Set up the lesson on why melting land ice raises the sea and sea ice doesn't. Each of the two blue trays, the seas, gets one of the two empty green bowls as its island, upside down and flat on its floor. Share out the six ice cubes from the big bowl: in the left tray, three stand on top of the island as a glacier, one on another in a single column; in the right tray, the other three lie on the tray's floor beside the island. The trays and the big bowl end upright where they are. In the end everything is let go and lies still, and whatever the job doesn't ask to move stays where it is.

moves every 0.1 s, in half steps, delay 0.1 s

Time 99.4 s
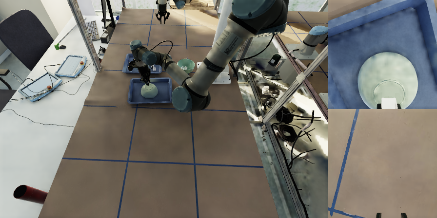C553 R500707658500600500598500520030 L470724472516598494532500595022

L506530504
L504524504
L504522502
L502516502
L502514502
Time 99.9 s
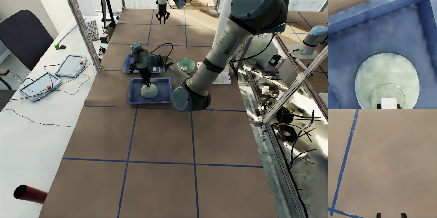C553 R500707658500600500598500520030 L471728473516598494532500595022

L502510502
L502508502
L502506502
L502504502
L502504502500500500514
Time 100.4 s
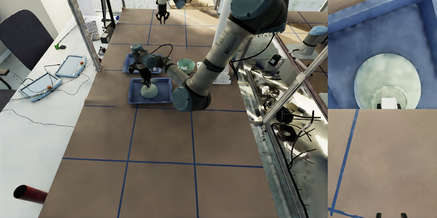C553 R500707658500600500598500520030 L471729473516598494532500595022

L502502502500500500508
L502500502500500500508
L502500502500500500508
L498488502500500500508
L496476502
